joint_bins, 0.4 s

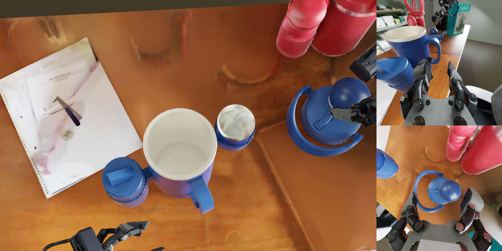R joints 50 -58 -97 -92 26 -26 -16, 515 -321 163, 53 45 -72, 62 -79 -4, 110. L joints 110 -51 -76 -120 74 -35 12, 277 66 165, 43 -90 -7, -90 -43 0, 36. Camera 203 9 977, 32 -2 -95, -7 -100 0

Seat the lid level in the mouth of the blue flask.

130 125 127 127 143 137 142 235 128 128 128 128 128 128 128 77
